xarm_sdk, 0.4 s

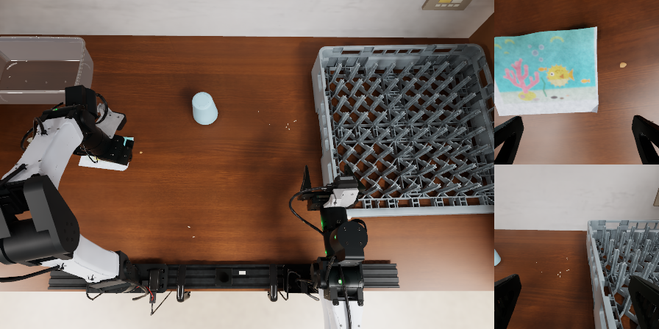R 246 -240 176, 99 5 -9, 5 -100 -2, 94. L 323 314 65, 7 4 -100, -20 -98 -5, 94. Camera 32 -45 885, 30 -1 -95, 0 -100 1
right.set_servo_cartesian([246.4, -240.1, 175.8, -170.1, -84.8, -7.1])
right.set_gripper_position(850)
left.set_servo_cartesian([322.9, 314.4, 65.0, -177.1, -3.3, -11.6])
left.set_gripper_position(850)

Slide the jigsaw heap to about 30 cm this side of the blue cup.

left.set_servo_cartesian([335.1, 384.1, 75.3, -177.6, -4.0, -12.3])
